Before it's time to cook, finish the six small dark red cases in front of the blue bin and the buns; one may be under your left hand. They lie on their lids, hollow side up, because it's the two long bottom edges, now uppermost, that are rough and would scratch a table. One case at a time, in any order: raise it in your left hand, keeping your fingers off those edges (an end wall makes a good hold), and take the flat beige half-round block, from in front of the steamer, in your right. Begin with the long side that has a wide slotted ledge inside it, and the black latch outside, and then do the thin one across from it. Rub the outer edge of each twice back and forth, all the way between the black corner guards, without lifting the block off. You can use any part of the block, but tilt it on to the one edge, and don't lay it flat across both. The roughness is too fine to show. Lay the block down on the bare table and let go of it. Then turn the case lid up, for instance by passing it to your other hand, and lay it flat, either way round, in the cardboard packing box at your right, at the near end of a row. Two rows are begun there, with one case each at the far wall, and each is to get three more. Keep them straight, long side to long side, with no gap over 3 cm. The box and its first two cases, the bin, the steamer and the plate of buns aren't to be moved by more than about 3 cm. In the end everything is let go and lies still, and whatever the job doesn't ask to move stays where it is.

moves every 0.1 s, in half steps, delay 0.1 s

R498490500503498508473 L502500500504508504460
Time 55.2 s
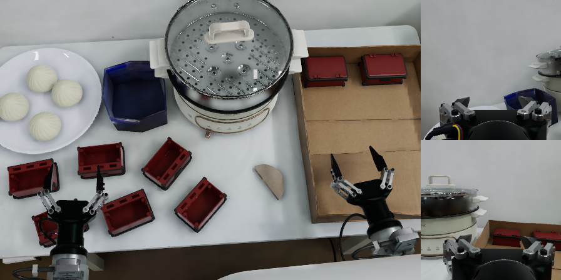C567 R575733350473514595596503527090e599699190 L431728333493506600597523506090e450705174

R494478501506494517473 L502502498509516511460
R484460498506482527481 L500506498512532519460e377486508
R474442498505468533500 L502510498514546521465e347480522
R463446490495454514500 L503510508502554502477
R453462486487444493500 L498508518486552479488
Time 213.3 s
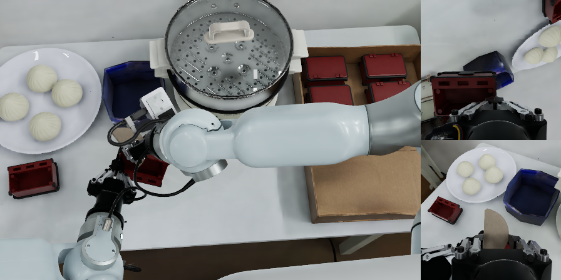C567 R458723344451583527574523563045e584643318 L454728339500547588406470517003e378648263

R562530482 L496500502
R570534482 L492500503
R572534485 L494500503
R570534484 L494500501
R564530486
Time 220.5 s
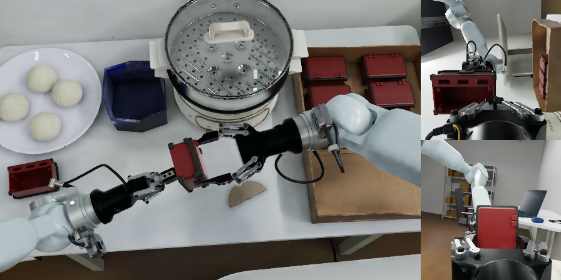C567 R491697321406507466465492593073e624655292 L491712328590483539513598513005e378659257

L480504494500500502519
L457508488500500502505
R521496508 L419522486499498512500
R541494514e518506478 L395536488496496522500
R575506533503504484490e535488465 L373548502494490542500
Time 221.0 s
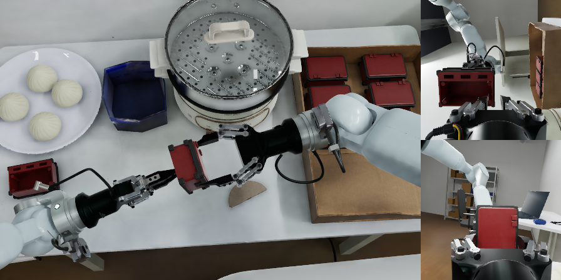C567 R492696320407506464464491593073e625654291 L481713325591487539509599512025e375655251

R601518542507504471490 L371556510491490555500
R620526553514504455490 L368548514493490558500e473442405
R625530560519506446490 L372546516493490558500e482456412
R627532560520506442490 L372546516493488558500
R625532556520504440490e525460474 L372546514492488560500
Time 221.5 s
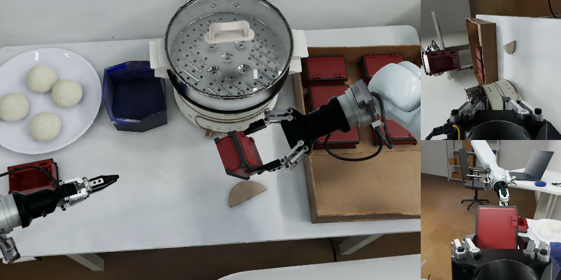C567 R520706331418547468463497593073e633645284 L445729327580539546455589501025e368641231

R623532554520502440490e516470481 L372546514492490560500
R618528553520502442490 L374544516493490558500
R618532545517504445490 L374544516493490558500
R619536539517506449490 L374546514490490559500
R624544530512508453490 L374546514490490559500
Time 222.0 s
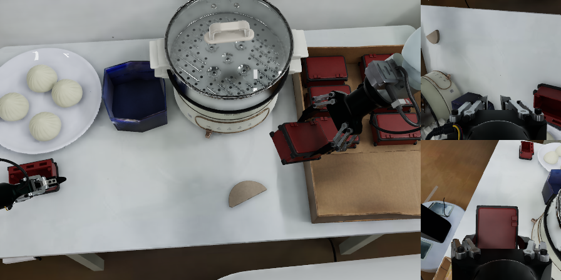C567 R548718341450584479464502593073e636638280 L416741329547575546418557490025e368637223

R623546522510508459490 L376546514493492558500
R623550512507510465490 L384544513493492554500
R624552506505514468490 L388544512491492551500
R623556498504516474490 L419536506492494537500
R623558494504516478490 L445526503496496526500e502518518
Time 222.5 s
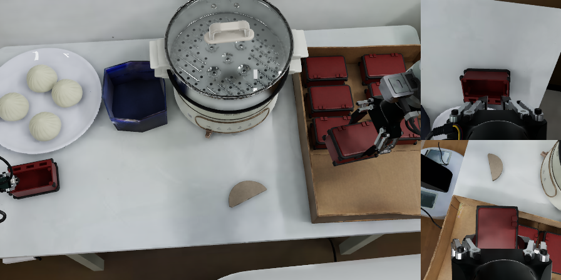C567 R581733346481598490474504596073e639636275 L386752333499591541402508481025e368639228

R628566482500520482490 L468516497497496514500e501514506
R627568476499522488490 L490508497
R621564473499520490490 L494504497
R615560473499520490490 L494504497
R584544480499516492490 L494504495
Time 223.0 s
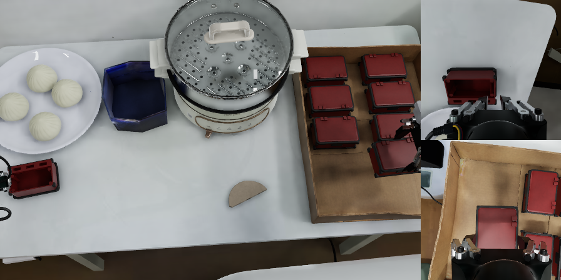C567 R609748343491599494490505599073e643637267 L382754333493591540402502479025e368641230

R562532482498510496490 L496502498
R533516493e503510488
R519508494e503510492
R506502497
R506502497
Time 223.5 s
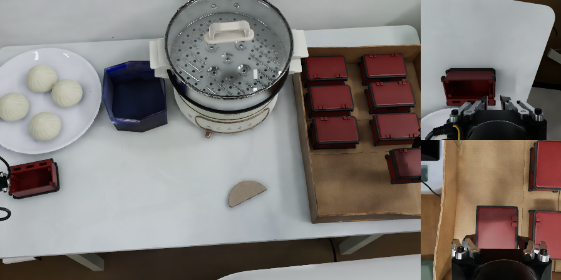C567 R616752341492600494493506600073e644638264 L382754333493591540402502479025e368641230

R506500499
R506500499
R506500499
hold
hold
hold
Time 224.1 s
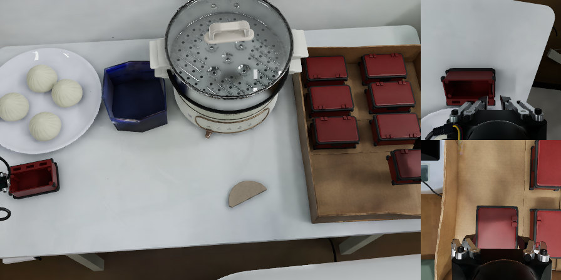C567 R617752341492600494494506600073e643639265 L382754333493591540402502479025e368641230

hold
R500506520
R498512538
R492534543
R488554539
R492558519 L499512506490502499500
R492552503 L497524514480502498500
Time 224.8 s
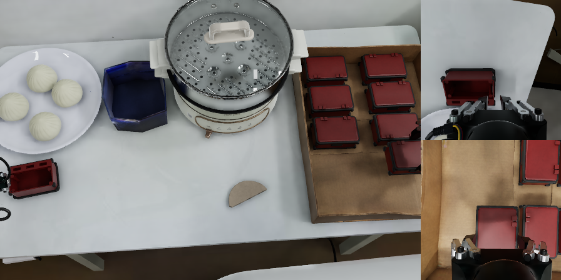C567 R617759349493600495494505600073e640641272 L382755333493592538402502479025e368641231

R494542497 L498530526486500499500
R494536495 L494536524492498499500
R494522497 L497538508494498499500
R494514497 L500532502
R494506501500500500514 L502524502
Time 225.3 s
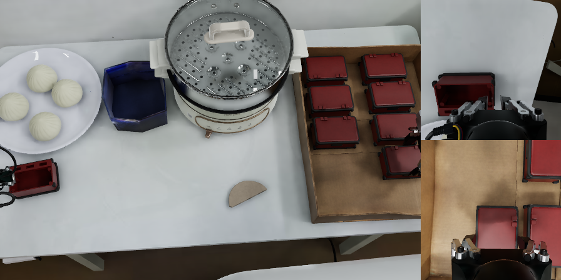C567 R617767349493600494494506600073e638644275 L381764336494596529402500479025e370645241

R494504499500500500511 L502520502
R496482500500500500509 L504514500
R498460500 L504508500e501492512
R471430505500494498500 L504504502500502500476e501488512
R443410509502490498500 L501498506502502500476
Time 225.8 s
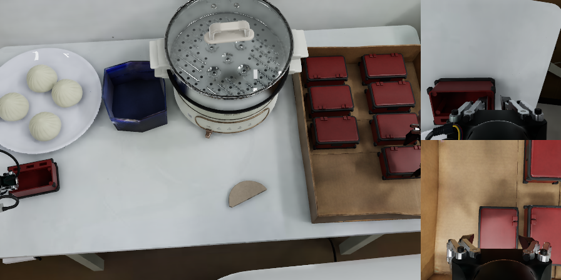C567 R617761348495600492494508600082e639643275 L381767335494596528402500479016e370646243

R394418512504482498500e502492498 L501496508502500498485
R374436510504480496500e491502515 L502498504
R353454504502476498481 L502478502
R351460502502474498481 L502456502
R347468502502476504486 L507420507504502500499
